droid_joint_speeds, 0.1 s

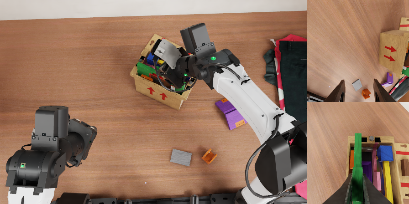R joints 22 102 84 -37 -25 -31, 393 -6 194, 31 59 -74, 87 -48 -1, 12. L joints -6 49 53 -66 11 -68, 197 196 208, 44 -24 -87, 74 -45 50, 36. Camera 24 31 896, 36 -1 -93, -4 -100 0

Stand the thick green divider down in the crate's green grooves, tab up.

[-0.01, -0.01, -0.44, 0.50, -0.02, -0.01, 1.00, 0.00, 0.00, 0.00, 0.00, 0.00, 0.00, 0.60]
